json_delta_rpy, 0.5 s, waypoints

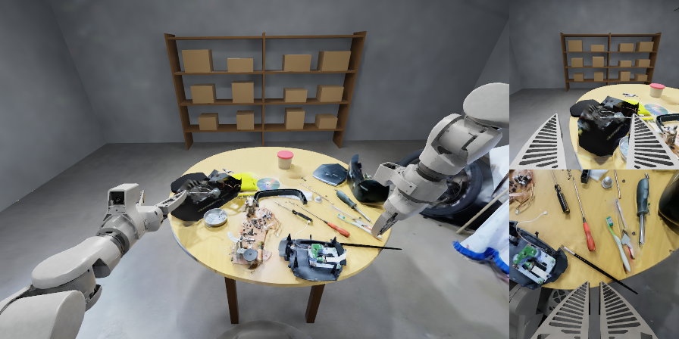R 321 -343 109, 19 9 -98, 43 -90 0, 16. L 387 312 203, 97 0 -24, 0 -100 0, 118. Base. Camera -121 24 590, 86 1 -51, 0 -100 -1

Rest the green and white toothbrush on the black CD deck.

{"right": {"position": {"x": -1.1, "y": -4.5, "z": -8.9}, "rotation": {"roll": -0.4, "pitch": 1.2, "yaw": 0.8}, "grip": 0.14}, "left": {"rotation": {"roll": 0.1, "pitch": 0.0, "yaw": 0.1}}, "base": {"forward": 5.4, "left": 2.9, "turn_left": 0.0}}
